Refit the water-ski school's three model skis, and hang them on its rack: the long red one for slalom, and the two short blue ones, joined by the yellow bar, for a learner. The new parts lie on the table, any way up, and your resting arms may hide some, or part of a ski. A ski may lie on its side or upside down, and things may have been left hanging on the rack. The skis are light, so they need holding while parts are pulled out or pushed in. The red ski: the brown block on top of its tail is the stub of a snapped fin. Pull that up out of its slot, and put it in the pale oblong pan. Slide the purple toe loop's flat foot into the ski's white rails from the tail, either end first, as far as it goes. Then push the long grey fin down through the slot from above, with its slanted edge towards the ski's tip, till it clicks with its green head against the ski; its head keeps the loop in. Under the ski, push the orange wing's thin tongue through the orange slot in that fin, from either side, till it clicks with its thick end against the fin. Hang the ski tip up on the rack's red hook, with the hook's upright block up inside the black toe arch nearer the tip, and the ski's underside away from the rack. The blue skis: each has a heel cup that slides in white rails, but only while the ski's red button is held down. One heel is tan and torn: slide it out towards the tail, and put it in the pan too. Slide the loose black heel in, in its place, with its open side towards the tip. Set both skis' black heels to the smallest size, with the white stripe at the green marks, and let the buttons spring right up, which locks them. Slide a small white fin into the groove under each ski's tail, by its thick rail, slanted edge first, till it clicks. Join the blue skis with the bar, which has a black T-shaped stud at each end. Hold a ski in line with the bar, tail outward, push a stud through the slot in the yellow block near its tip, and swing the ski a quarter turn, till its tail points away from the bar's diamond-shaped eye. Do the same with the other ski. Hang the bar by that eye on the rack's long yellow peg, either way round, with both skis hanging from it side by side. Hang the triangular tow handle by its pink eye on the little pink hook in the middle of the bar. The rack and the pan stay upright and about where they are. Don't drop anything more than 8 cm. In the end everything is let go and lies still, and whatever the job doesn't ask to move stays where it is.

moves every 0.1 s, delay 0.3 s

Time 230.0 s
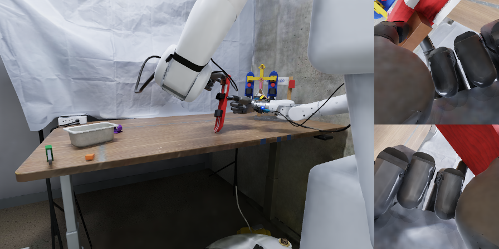C511 R543518493411509455542474413050e652500413 L541496499589532533458525587013e495493357

L469504485499496503490
L470506484499496503490
L469508483499496504490
L467510482499495505490
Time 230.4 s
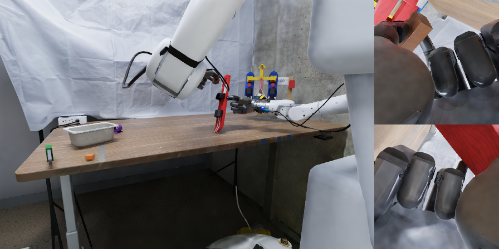C511 R543518493411509455542474413050e652500413 L530494495587535536455524586013e492491352

L478507488499496503490
L478507488499496503490
L473508485499496504490
L466510482499495505490
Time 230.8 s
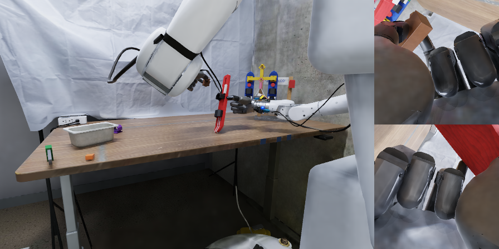C511 R543518493411509455542474413050e652500413 L518497490582539541449522583013e489489344

L477507487499496503490
L478507487499496503490
L474507485499496504490
L466510483498495505490
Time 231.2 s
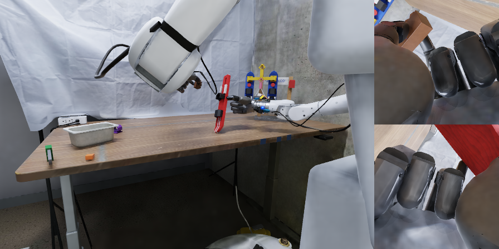C511 R543518493411509455542474413050e652500413 L508500485578544545443520579013e488487338

L477507488499497503490
L477508488499496503490
L472509485499495504490
L465512482498494505490
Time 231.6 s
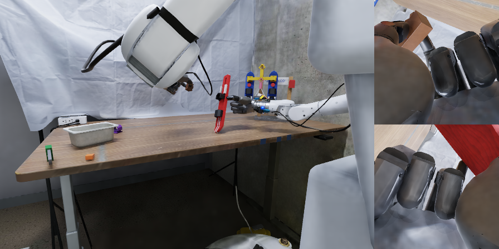C511 R543518493411509455542474413050e652500413 L498502480573548548438518576013e487484333

L477509487498496503490
L477508487499497503490
L472509485499496504490
L464511482498494505490
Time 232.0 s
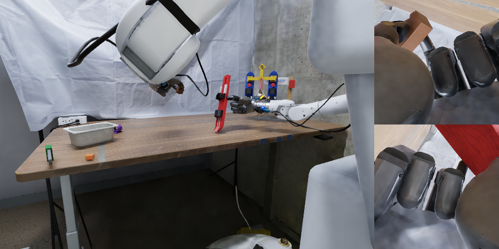C511 R543518493411509455542474413050e652500413 L488505475568553552432516572013e487482328

L477508487498496503490
L478507488499496503490
L473509486499496504490
L465512482498495505490
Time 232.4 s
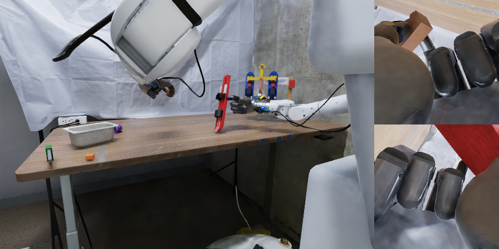C511 R543518493411509455542474413050e652500413 L478508470562557555428513568013e487480324

L476508487499496503490
L477507487499496503490
L473509485499496504490
L465511482498494505490
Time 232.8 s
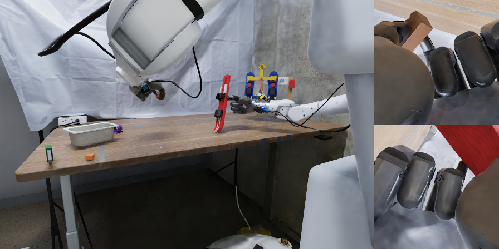C511 R543518493411509455542474413050e652500413 L467511465556560557424510564013e487479321

L477508487499496503490
L478507488499497503490
L473508486499496504490
L465510482498494505490
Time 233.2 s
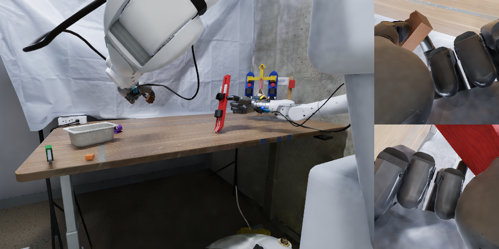C511 R543518493411509455542474413050e652500413 L457514460549564560419507559013e488478319

L477507487499496503490
L477507487499496503490
L473508486499496504490
L466511482498495504490
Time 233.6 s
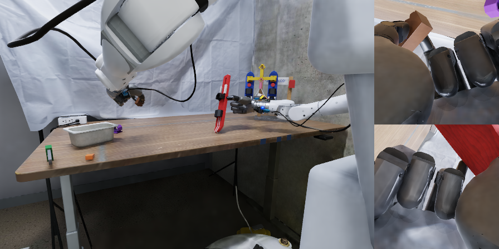C511 R543518493411509455542474413050e652500413 L447517455542567561416503554013e488477317

L477507487499496503490
L477507488499496503490
L473508486499496504490
L465510482498495504490
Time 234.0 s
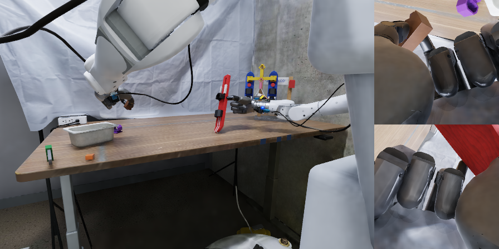C511 R543518493411509455542474413050e652500413 L437520450535570562413500550013e488477317

L476505489499496503490
L476504489500496504490
L472506487500496504490
L466509483499494504490
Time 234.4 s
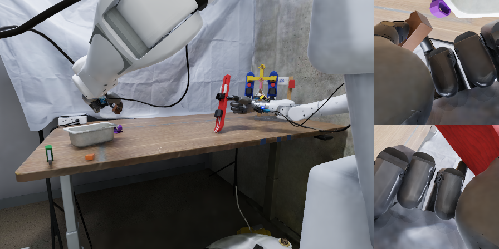C511 R543518493411509455542474413050e652500413 L427523445529572563411496545013e487476317

L477505489499496503490
L477504489499497503490
L472506487499496504490
L466508484499494505490
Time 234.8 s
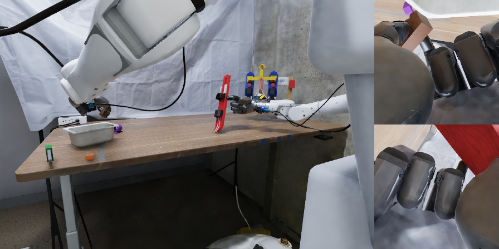C511 R543518493411509455542474413050e652500413 L416526440521574564408492539013e487476318

L478506489499496503490
L483508492499498502490
L484511493499498503490
L483512492499497502490
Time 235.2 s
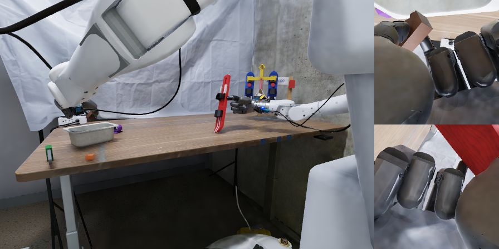C511 R543518493411509455542474413050e652500413 L406528435513576564407487534013e485476320

L487510494500498501490
L493506496
L497507498
L500508500
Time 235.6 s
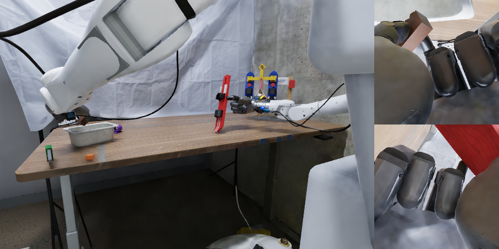C511 R543518493411509455542474413050e652500413 L399532432509577564406485531013e484477323

L501509500
L501509500
L500509500
L500509500
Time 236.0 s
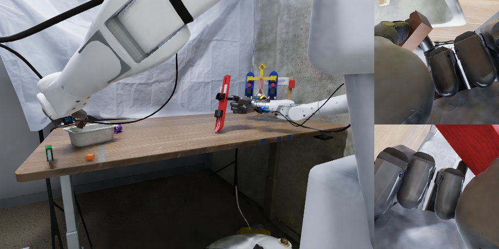C511 R543518493411509455542474413050e652500413 L398535432508577564406484530013e484478325

L501507500
L501503500
hold
hold
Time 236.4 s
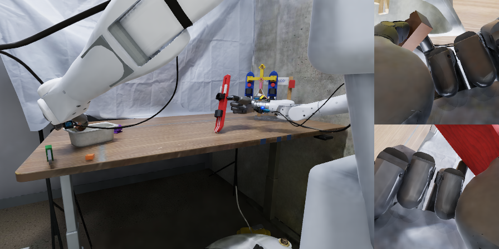C511 R543518493411509455542474413050e652500413 L398538432508577564406484530013e484478327

hold
L500500501500500501515
L500500500500500501515
L501500500500500500512
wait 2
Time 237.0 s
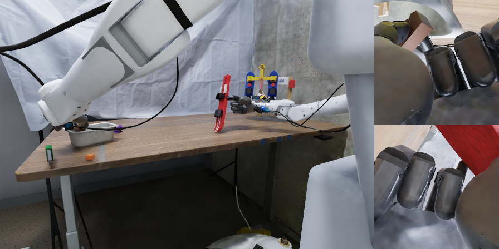C511 R543518493411509455542474413050e652500413 L398538432507577564406484530017e484479327

hold
hold
hold
hold
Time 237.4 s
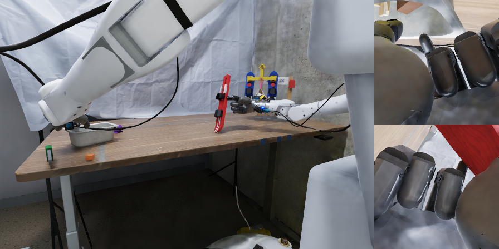C511 R543518493411509455542474413050e652500413 L398538432508577564406484530024e484479327

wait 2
L500481502499500500500
L501463504498500500500
L507468518493502503508
L513488529488503504508
L516499529489504502505
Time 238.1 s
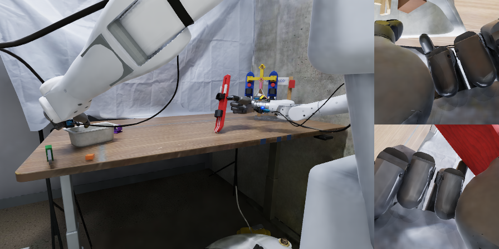C511 R543518493411509455542474413050e652500413 L398535432508577563406485530024e484478325

L517502531489504502512
L515504534487503503512
L516503533489503503507
L516502534489503503510
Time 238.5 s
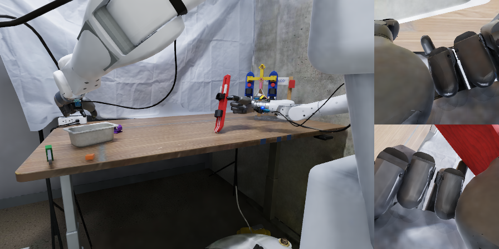C511 R543518493411509455542474413050e652500413 L402531440507586550407487535033e481475325

L516505535487503502509
L516503534489504502505
L515501535489504503509
L513504533488503503509
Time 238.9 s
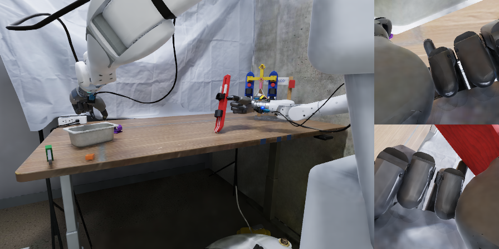C511 R543518493411509455542474413050e652500413 L407534451505594534408491539047e477474333

L513503532490503502505
L508501521495502501500
L506501516495501501500
L505503513494500501500
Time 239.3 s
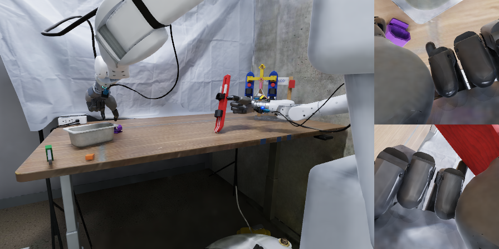C511 R543518493411509455542474413049e652500413 L412536462503598517410495544057e474474345

L507502516495501501500
L505501514496501501500
L503501510496501501500
L502501509496501501500
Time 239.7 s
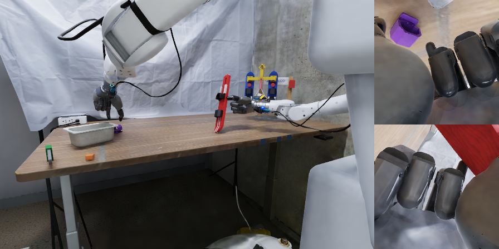C511 R543518493411509455542474413049e652500413 L415537468501600509411497546057e473474353

L502501508497501501500
L503501508497500501500
L503502507497500501500
L502501506
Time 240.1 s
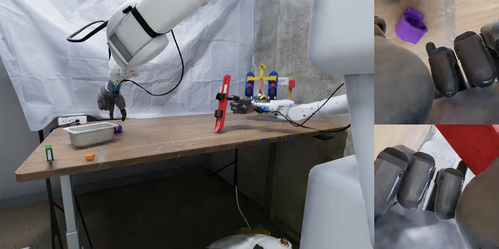C511 R543518493411509455542474413049e652500413 L417538472500600504412498547057e473474359

L500500503
hold
hold
hold
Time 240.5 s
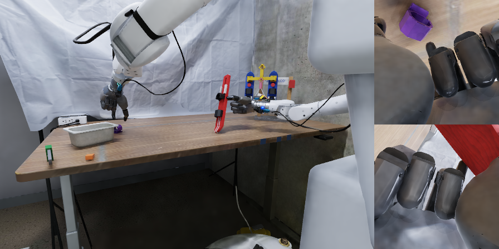C511 R543518493411509455542474413049e652500413 L418538474500600501412499547057e473474363

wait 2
L492507508500496500500
L486512514500492499500
L487512515500493499500
L491511510500496500500
L495512505
L498513502
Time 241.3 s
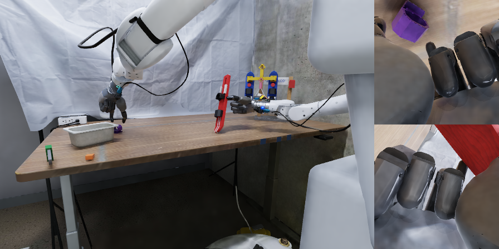C511 R543518493411509455542474413049e652500413 L415541477500600501409500542057e475474368

L499511501500499500500
L499507501
L499506501
L499506501
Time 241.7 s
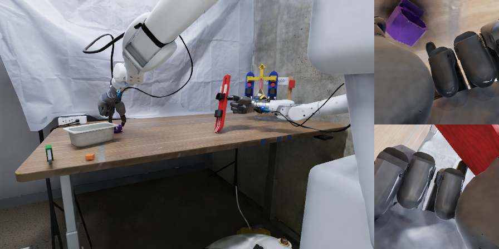C511 R543518493411509455542474413049e652500413 L413546479500600501408500539057e477475373

L500507501
L501508501
L500506500
L500503500
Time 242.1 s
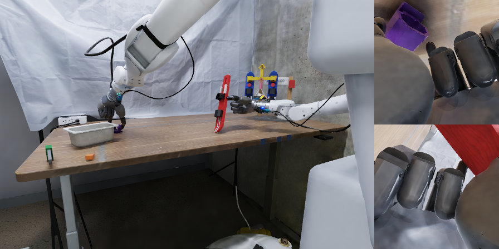C511 R543518493411509455542474413049e652500413 L412549479500600501408500538057e477475375

hold
L500500501500500500460
L500499501500500500460
L500499501500500500464
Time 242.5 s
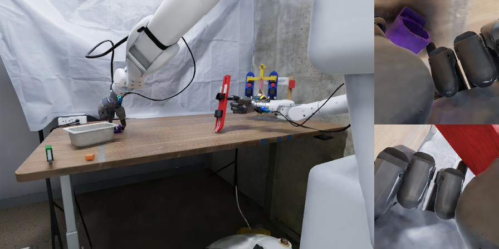C511 R543518493411509455542474413049e652500413 L412551479500600500408500538057e478475375

L500500500500500500464
L500500500500500500464
hold
hold
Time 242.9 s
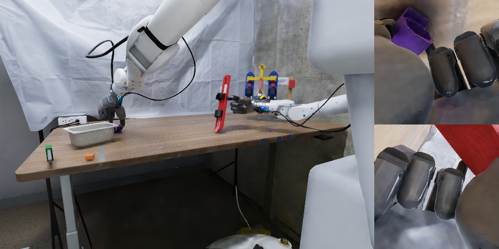C511 R543518493411509455542474413049e652500413 L412551479500600500408500538038e478475375

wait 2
L501480500
L501461500
L508448500504503495490
L516448497507505490490
L522453494508506487490
L526457493509507486490
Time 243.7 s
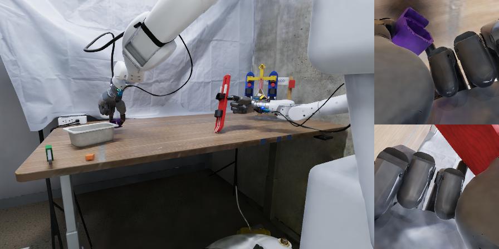C511 R543518493411509455542474413049e652500413 L414542479502600500408502539038e476474372

L530461494509508485490
L532464495508507485490
L536467497508507485490
L539469499509507485490
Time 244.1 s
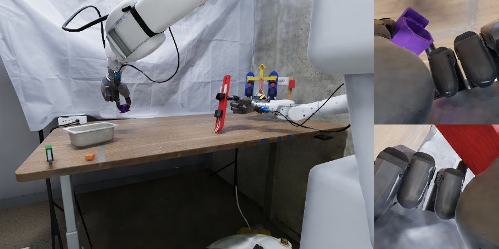C511 R543518493411509455542474413049e652500413 L425525478523597510414515548038e471470362

L535475499508506487490
L532480500506505489490
L530483500505505490490
L531484501506505490490
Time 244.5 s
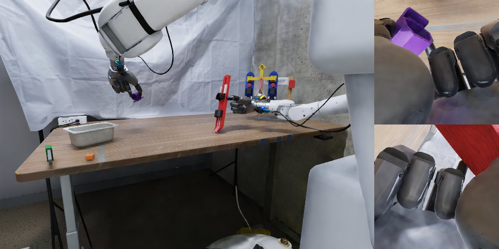C511 R543518493411509455542474413049e652500413 L441512478544588517424527559038e471470356

L532485502506505490490
L534486502506505490490
L520491501503503494490
L520492501503503494490
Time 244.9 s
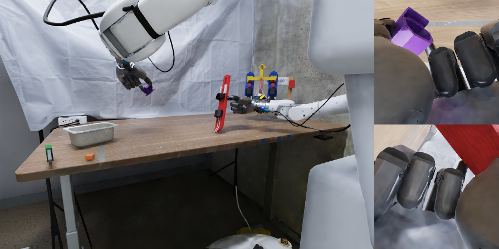C511 R543518493411509455542474413049e652500413 L454505478558579520433533567038e472473354

L527489503505504492490
L535488504506505490490
L522494502503503493490
L522494502503503494490
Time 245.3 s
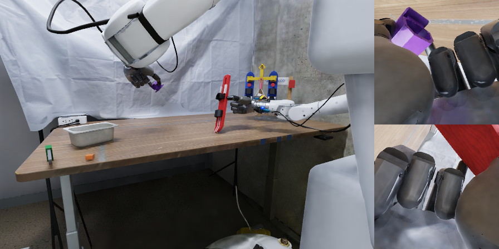C511 R543518493411509455542474413049e652500413 L464501480568571521440535572038e474475353

L528491504504503492490
L536490505505504490490
L522495503503503494490
L522495503503503494490
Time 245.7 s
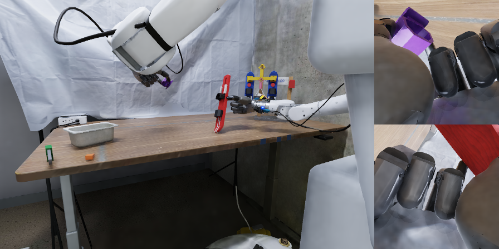C511 R543518493411509455542474413049e652500413 L475498481576561521448537577038e477479354

L529494504504503492490
L537494505505504491490
L524497503503503494490
L525497504503503494490
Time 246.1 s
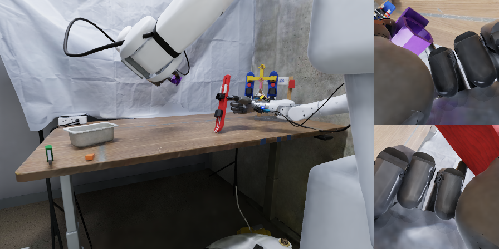C511 R543518493411509455542474413049e652500413 L486494483583552521456538581038e481483355

L530496505504503493490
L538497506504504491490
L525499504502503494490
L525499504503503495490
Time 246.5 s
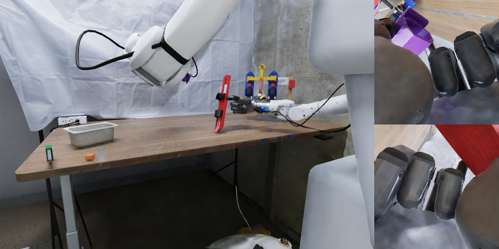C511 R543518493411509455542474413049e652500413 L497492485588542519463538585038e485486356

L530498506504503494490
L539499507504504492490
L525501504502503494490
L524502505502503494490
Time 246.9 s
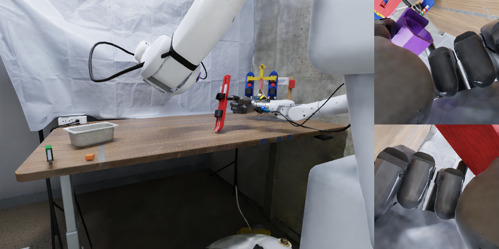C511 R543518493411509455542474413049e652500413 L508491487593534517470536588038e490490358

L529502507503503493490
L536501508503504493490
L525501505502502495490
L519501504502501496490
